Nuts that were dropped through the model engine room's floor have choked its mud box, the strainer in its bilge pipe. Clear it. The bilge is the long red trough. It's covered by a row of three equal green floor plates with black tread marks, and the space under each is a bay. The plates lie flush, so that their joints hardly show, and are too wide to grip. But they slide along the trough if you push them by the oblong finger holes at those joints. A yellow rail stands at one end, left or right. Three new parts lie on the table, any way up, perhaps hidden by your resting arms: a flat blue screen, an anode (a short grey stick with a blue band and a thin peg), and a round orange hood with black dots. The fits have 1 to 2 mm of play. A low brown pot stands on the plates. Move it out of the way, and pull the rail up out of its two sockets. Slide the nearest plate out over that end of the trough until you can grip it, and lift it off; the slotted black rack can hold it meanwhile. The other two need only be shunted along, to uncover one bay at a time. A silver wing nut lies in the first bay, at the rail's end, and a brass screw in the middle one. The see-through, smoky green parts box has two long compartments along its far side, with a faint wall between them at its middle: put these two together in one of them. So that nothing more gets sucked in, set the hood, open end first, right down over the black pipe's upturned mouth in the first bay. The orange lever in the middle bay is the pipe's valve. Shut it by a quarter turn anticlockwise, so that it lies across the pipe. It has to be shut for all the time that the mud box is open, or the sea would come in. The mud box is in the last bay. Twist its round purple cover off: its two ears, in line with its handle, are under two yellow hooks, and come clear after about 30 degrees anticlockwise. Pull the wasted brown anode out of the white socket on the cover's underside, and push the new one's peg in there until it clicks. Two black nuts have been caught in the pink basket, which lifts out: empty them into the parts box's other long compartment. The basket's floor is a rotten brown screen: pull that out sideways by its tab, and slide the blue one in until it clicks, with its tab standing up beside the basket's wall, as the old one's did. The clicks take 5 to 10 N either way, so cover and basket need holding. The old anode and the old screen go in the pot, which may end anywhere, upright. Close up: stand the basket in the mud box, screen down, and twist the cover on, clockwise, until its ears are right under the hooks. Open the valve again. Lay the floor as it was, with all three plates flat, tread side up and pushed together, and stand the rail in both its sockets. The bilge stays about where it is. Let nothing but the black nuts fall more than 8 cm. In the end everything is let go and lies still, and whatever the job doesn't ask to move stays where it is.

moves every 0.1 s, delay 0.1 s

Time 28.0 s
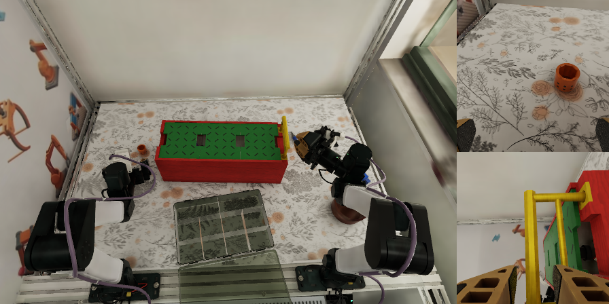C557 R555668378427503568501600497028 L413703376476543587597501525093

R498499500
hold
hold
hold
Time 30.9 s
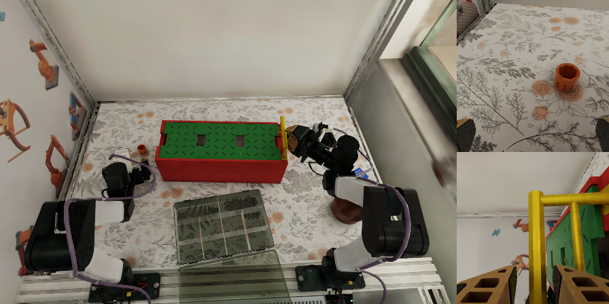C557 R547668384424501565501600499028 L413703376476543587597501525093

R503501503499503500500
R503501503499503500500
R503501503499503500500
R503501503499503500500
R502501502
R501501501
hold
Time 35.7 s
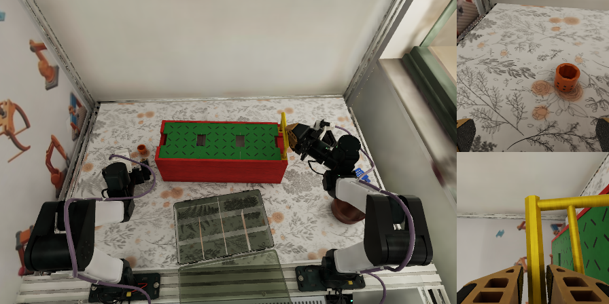C557 R546661383425498566501600504018 L413703376476543587597501525093

R502478492508501499500
R502482493507501499500
R502485495506501499500
R503490497504501499500
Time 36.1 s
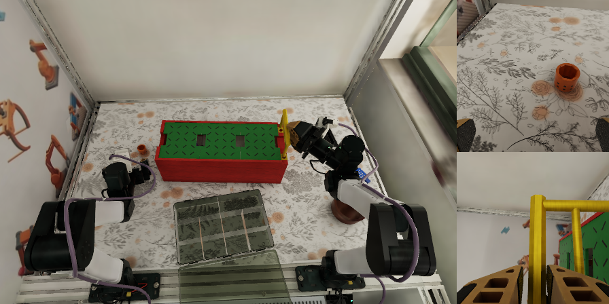C557 R546656381425494566501599510018 L413703376476543587597501525093

R503492498503501499500
R503493498503502499500
R503493499503502500500
R503493499504502500500
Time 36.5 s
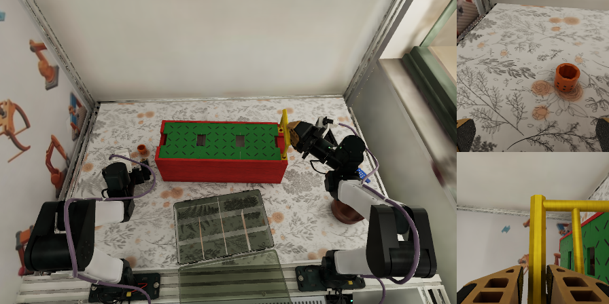C557 R546655380425494565501599511018 L413703376476543587597501525093

R503493499503502499500
R503493499503502499500
R503493499503502499500
R503493499504502499500
R503493499504502499500
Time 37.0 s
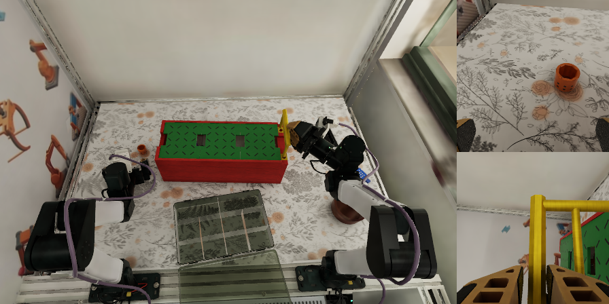C557 R546655380425494565501599511018 L413703376476543587597501525093

R503494499504501499500
R503495500503501499500
R503495500503501499500
R503495500503502500500
R504495500503502500500
R504495500503502500500
R503495500503502499500
R503495500503501499500
R503495500503501499500
R503495500503501500500
R503495500503502500482
R504495500503502500482
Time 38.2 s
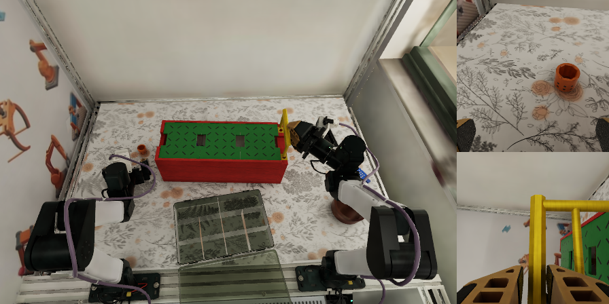C557 R546655380425494565501599511013 L413703376476543587597501525093

R503495500503502500487
R503495500503502499487
R503495500503501499487
R503495500503501499490
R503495500503501500490
R503495500503502500490
R504495500503502500490
R503495500503502500490
R503495500503501499490
R503495500503501499490
R503495500503501500490
R503495500503502500490
R503495500503502500490
R503495500503502500490
R503495500503501499490
R504494500503502498490
R505493500503503497490
R508490500504506495490
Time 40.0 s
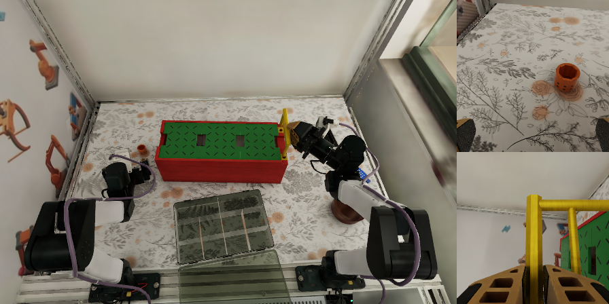C557 R546655380425494565501599511013 L413703376476543587597501525093

R511487500504508492490
R515487502504511488490
R519488505504514486490
R522496508503516483490
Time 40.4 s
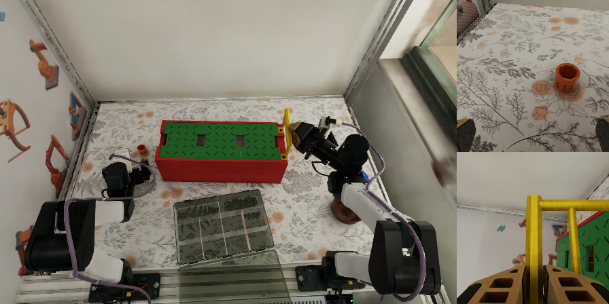C557 R547652378427498568511598514013 L413703376476543587597501525093

R524506508501516481490
R526519508500517477490
R528526507499517475490
R529529507499516473490
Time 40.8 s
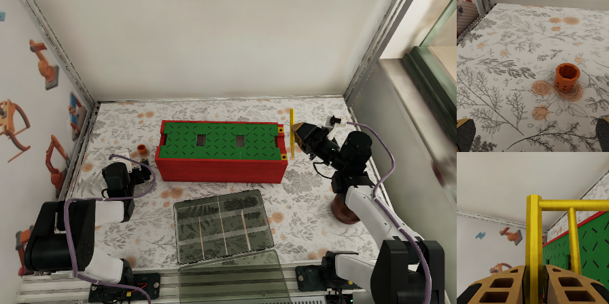C557 R550655378434509575527595513013 L413703376476543587597501525093

R529529506499514472490
R529530505499512471490
R529530504499511470490
R529529504499509470490
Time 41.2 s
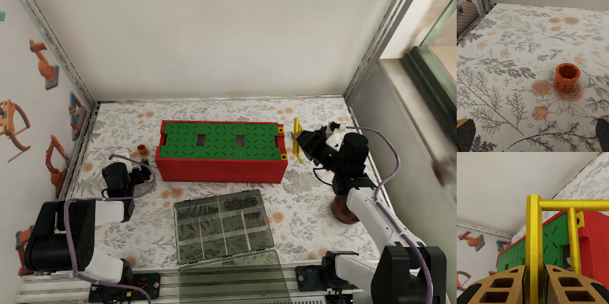C557 R557667378447529580554584506013 L413703376476543587597501525093

R528528503498507470490
R527532503497505470490
R527536503496504470490
R527540504494503469490
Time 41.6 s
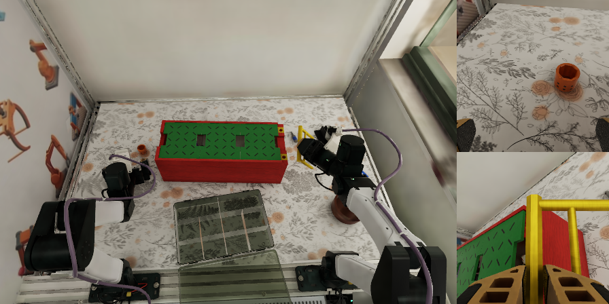C557 R562676378459543581574567502013 L413703376476543587597501525093

R526545504492502469490
R526545503492500470490
R524542502492499471490
R522541501491497472490
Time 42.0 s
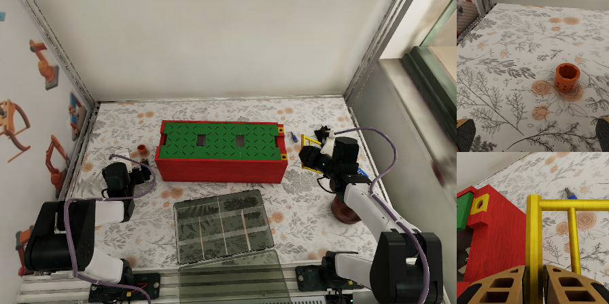C557 R567687378470556577588547499013 L413703376476543587597501525093

R522542501490496471490
R521542501490495473490
R521539501490495474490
R518534502493495478490
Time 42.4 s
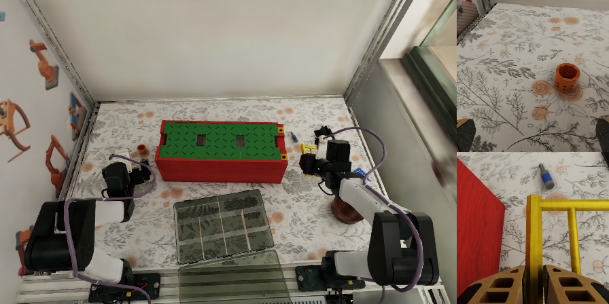C557 R572701377483571568598522502013 L413703376476543587597501525093

R515530503495496482490
R513525504497498486490
R511517505499499490490
R509514505501500493490
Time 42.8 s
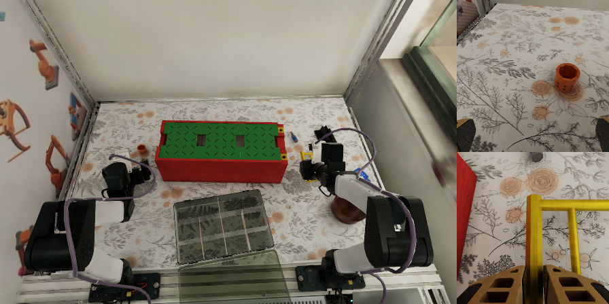C557 R574709376489577563599509506013 L413703376476543587597501525093

R508513505502501495490
R507515504502501496490
R507516503501501496490
R507514503501501496490
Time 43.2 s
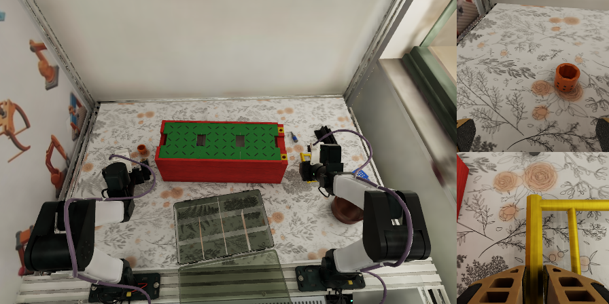C557 R574712377490577563599507507013 L413703376476543587597501525093

R507513504502502497490
R507513503502502497490
R506513502501502497490
R506510503501502497490
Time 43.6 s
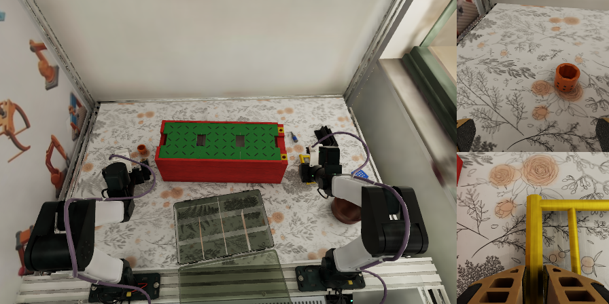C557 R575715377490577563600507507013 L413703376476543587597501525093

R506507503501502497490
R506506502501502497490
R506506502501502498490
R506506502501502498490
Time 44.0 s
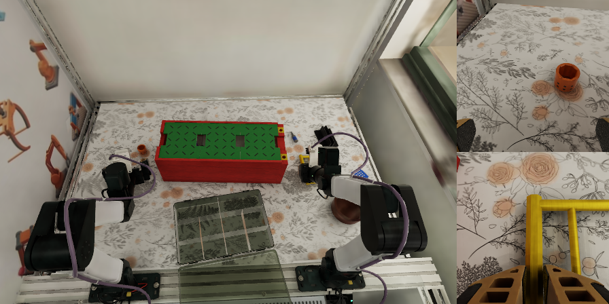C557 R575715377490577563600506507013 L413703376476543587597501525093

R506506501501502498490
R506506501501502498490
R506507501500502498490
R506506501500502498490
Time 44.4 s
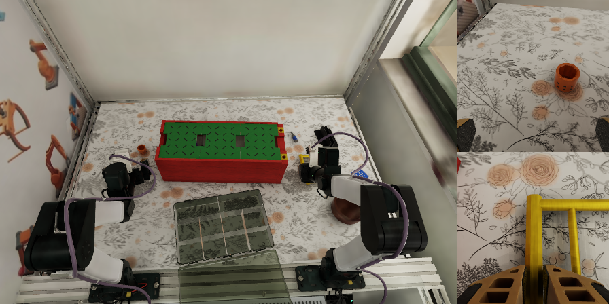C557 R575715377490577564600506507013 L413703376476543587597501525093

R506507501500502498490
R506507501500502498490
R506507501500502498490
R506506501500502498490
R506506501500502498490
R506505500
R506504501
R506504501
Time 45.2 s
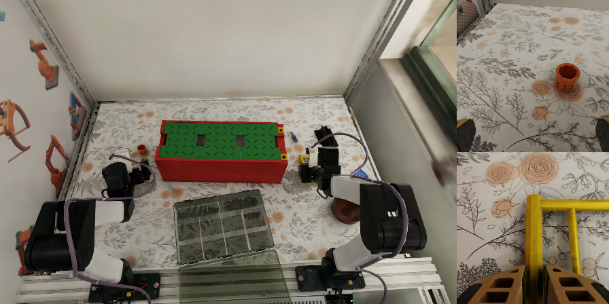C557 R575716377491577563600506507013 L413703376476543587597501525093

R506504501
R506504501
R506504501
R505504500
R503503499
R502503498
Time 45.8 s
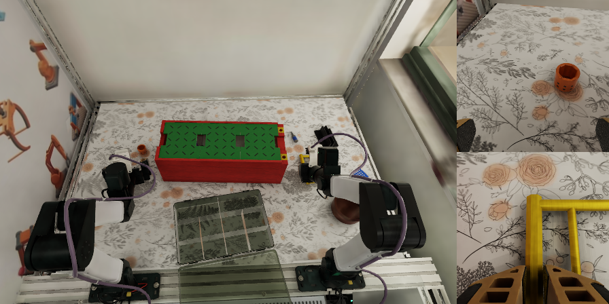C557 R575716378492576564600505507013 L413703376476543587597501525093

R502502498
R501502498
R501502498
R501502498
R502502498
R501502498
R501502498
R501502498
R501502498
R501502498500500500514
R501502498500500500513
R501502498499500500511
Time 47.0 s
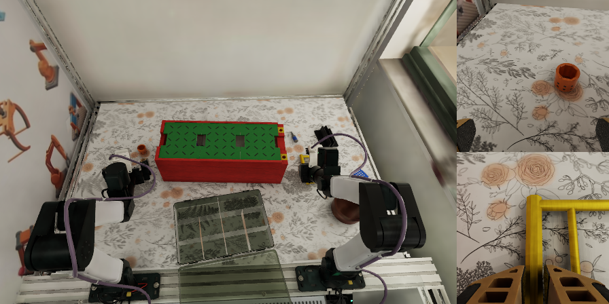C557 R575716378492576565600505507025 L413703376476543587597501525093

R501501499
R501502499
R501501499
R501501499
R501501499
R501501499
R501502499
R501501499
R501501499
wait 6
R500497499
R500493499
R500482499
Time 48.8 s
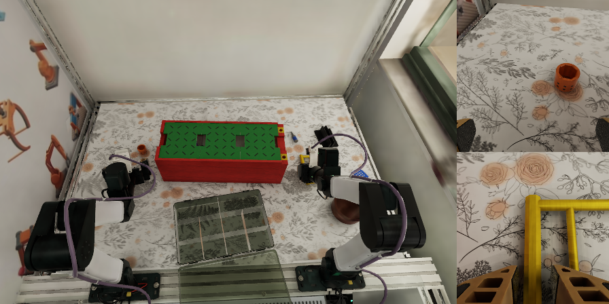C557 R576716378492576564600504507025 L413703376476543587597501525093

R499470499
R497454500501500500540
R496443502502500500540
R492440500500501500540
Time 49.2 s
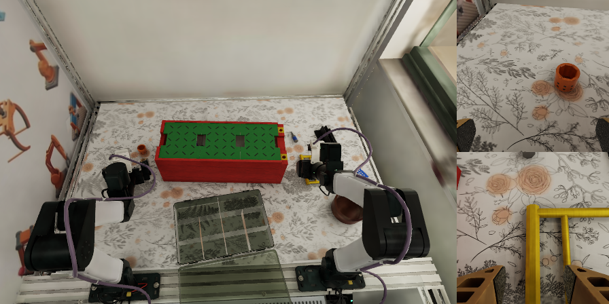C557 R576709379493577564600504506054 L413703376476543587597501525093

R491444496497501499529
R487445492495501499518
R486444490494502500505
R482444490494503500500
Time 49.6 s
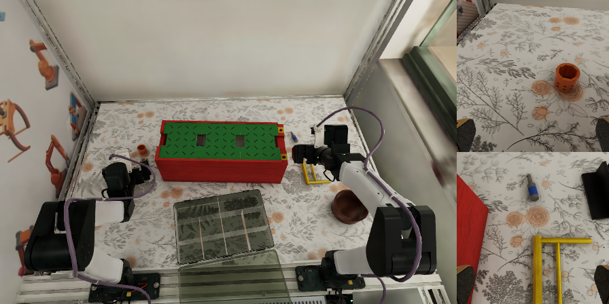C557 R574690382493576565600502507091 L413703376476543587597501525093

R480445490493504500500
R472458490492504498500
R468471491491505497500
R472491491489506497500
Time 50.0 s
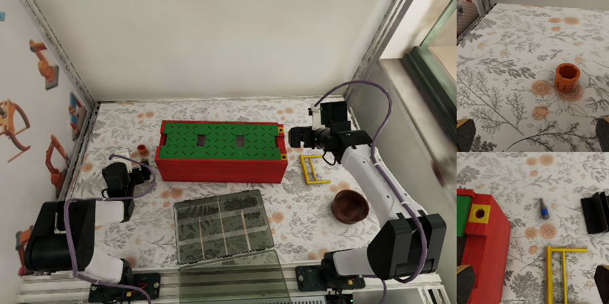C557 R566670383494576564600501508092 L413703376476543587597501525093

R472502492489507495500
R470502495490508494500
R465498498493508493500
R464496501496508493500
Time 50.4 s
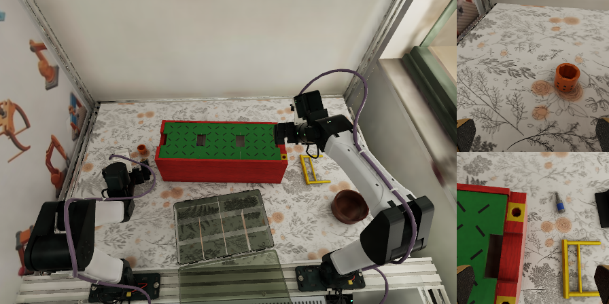C557 R551668384499582557600496507092 L413703376476543587597501525093

R466498500497509492500
R472499500498509492500
R471501500499508491500
R474502500500507491500
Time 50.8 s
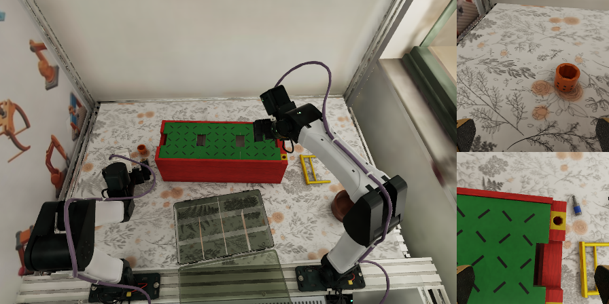C557 R539668385505583555599490505092 L413703376476543587597501525093

R476502500500507492500
R482502499501506493500
R488503498501506493500
R491504497501505494500
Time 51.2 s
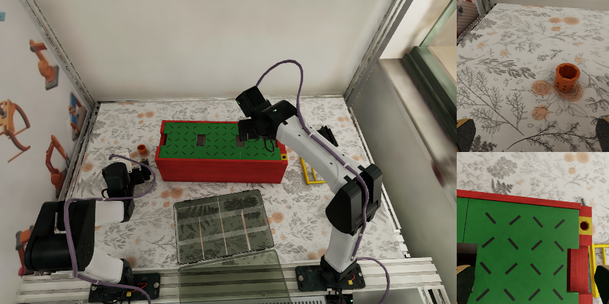C557 R529669386512582555598483503092 L413703376476543587597501525093

R492504498501505495500
R493504498501504495500
R494503498502504496500
R494502497502503496500
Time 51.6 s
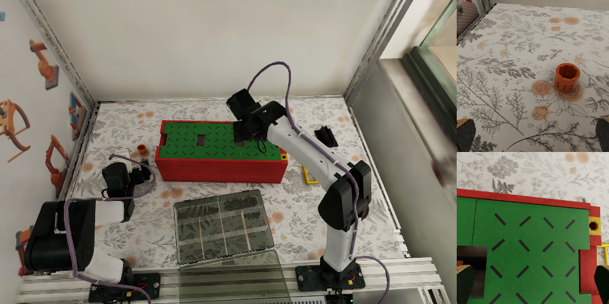C557 R527671387515582556598480502092 L413703376476543587597501525093

R495503497502503497500
R496505498501503497500
R497505498501503497500
R498504498501503498500
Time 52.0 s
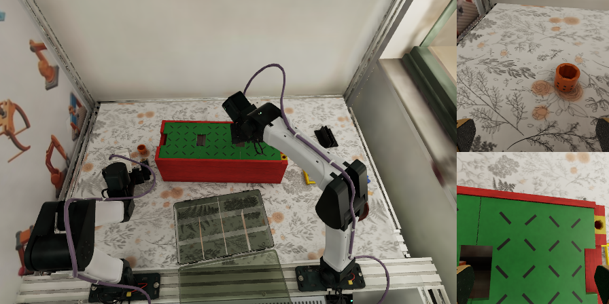C557 R525672387517581556598478501092 L413703376476543587597501525093

R498501498502502498500
R499500498502502498500
R499500498502502498500
R498500498
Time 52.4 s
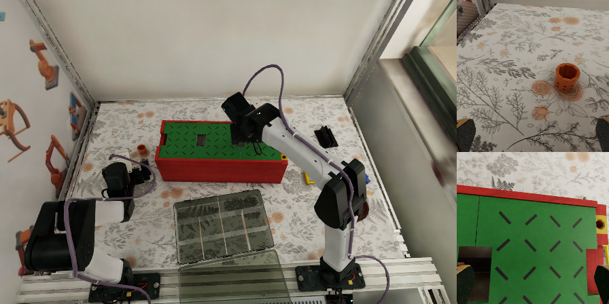C557 R525672387518581556598478501092 L413703376476543587597501525093

R498500498
R498500498
R498500498
R498500498
R499500498
hold
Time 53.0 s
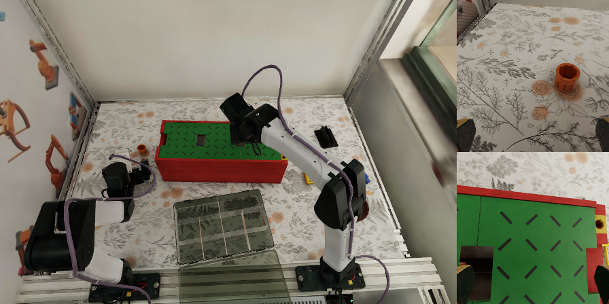C557 R525672386519580557597477500092 L413703376476543587597501525093

R501502499
R501502499
R501502499
R501502499
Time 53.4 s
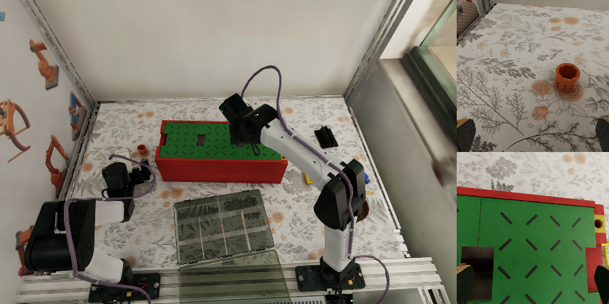C557 R525672386520580557597477499092 L413703376476543587597501525093

R501502499
R500502499
R500502499
R500502499
R501502499
R501502499
R501502499
R501502499
R501504499
R501506500
R502511500
R501513501
R500511503
R499506505
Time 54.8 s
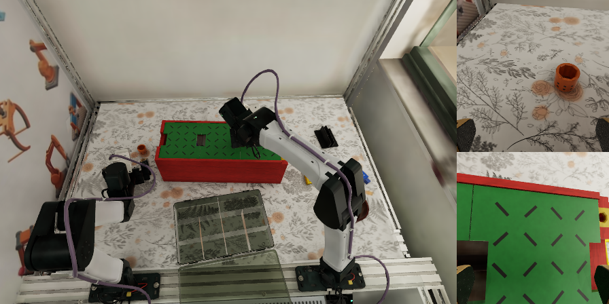C557 R526676385522581555597475499092 L413703376476543587597501525093

R499505506503500503500
R499506505502500502500
R499505505502500502500
R500507504
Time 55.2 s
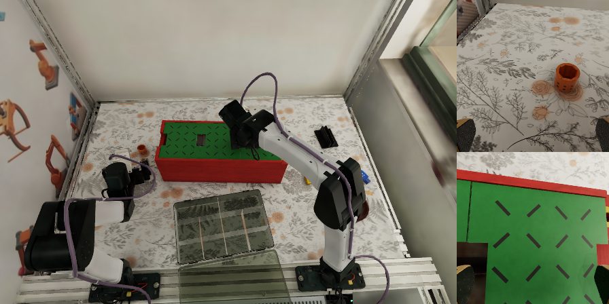C557 R525678386521580556597475499092 L413703376476543587597501525093

R500509503
R500509502
R500509501
R500509500
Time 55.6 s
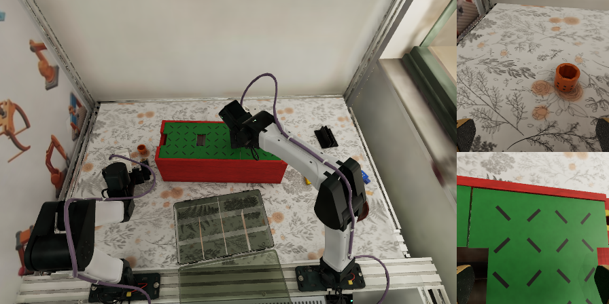C557 R525678386521579558597475498092 L413703376476543587597501525093

R500509500
R500509500
R500509499
R500509499
R500508499
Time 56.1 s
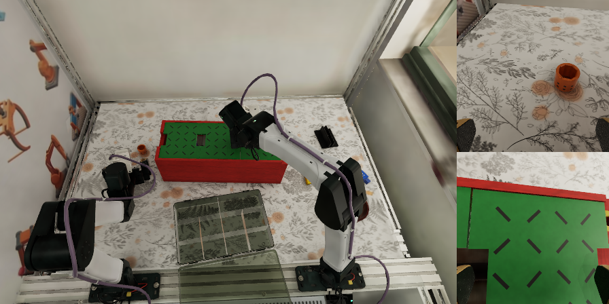C557 R525678387521579558597476498092 L413703376476543587597501525093

R500508499
R500508499
R499508499
R499508499
R499508499
R499508499
R500508499
R499508499
R499508499
R498511498497498501500
R497514498496498502500
R497514498496498502500
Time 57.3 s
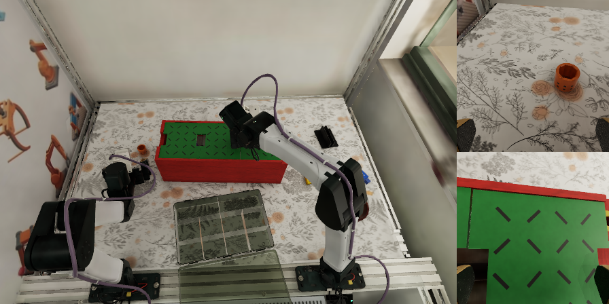C557 R525678387521578558597476498092 L413703376476543587597501525093

R497514498496498501500
R497514497495498501500
R498511498496498501500
R498507499497499501500
R498508499497499501500
R498508498497499500500
R498508498497499501500
R499508499497499501500
R499508499497499501500
R498508499497499500500
R498508499497499501500
R499508499497499501500
R499508499497499501500
R498508498497499500500
R498508498497499500500
R499508499497499501500
R500508499497499501500
R499508499497499501500
R498508498497499500500
R498505499497499501500
R497501499497499501500
R496492499497499501500
R494483499497499501500
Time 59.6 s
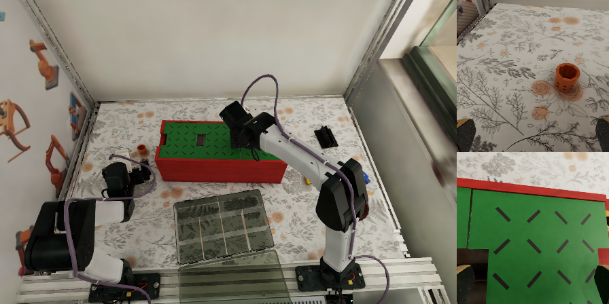C557 R525678387521578559597476498092 L413703376476543587597501525093

R493474499497499501500
R495465498
R499470495
R503481493
